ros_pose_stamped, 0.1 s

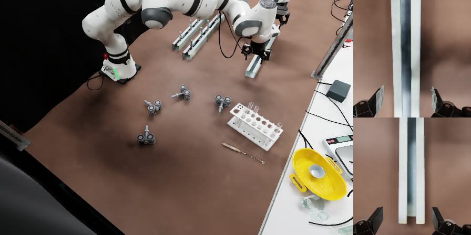R 656 -162 89, -1 19 -98, 100 4 0, 76. L 641 201 88, 0 0 -100, -100 -3 0, 72. Camera 843 -1145 870, -36 46 -81, 84 54 -7
right_pose: {position: {x: 0.6556, y: -0.1616, z: 0.0888}, orientation: {x: -0.690, y: -0.717, z: -0.067, w: 0.070}}
right_gripper: {position: 0.0759}
left_pose: {position: {x: 0.6408, y: 0.2012, z: 0.0885}, orientation: {x: -0.718, y: 0.696, z: -0.001, w: 0.002}}
left_gripper: {position: 0.0718}

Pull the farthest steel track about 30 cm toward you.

right_pose: {position: {x: 0.6566, y: -0.1601, z: 0.0856}, orientation: {x: -0.690, y: -0.717, z: -0.066, w: 0.070}}
right_gripper: {position: 0.0761}
left_pose: {position: {x: 0.6419, y: 0.2010, z: 0.0848}, orientation: {x: -0.717, y: 0.697, z: -0.001, w: 0.002}}
left_gripper: {position: 0.0720}
